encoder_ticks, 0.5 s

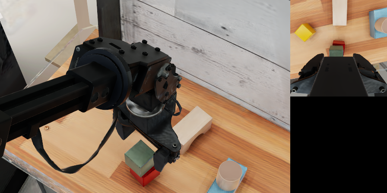R joints -2 1 36 1 55 9, 254 -16 86, 1 -1 -100, -24 -97 0, 54. Camera 16 -159 609, 47 28 -83, 52 -86 0
2022,2056,2453,2064,2669,2155,54

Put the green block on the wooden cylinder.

2032,2064,2464,2064,2650,2170,54
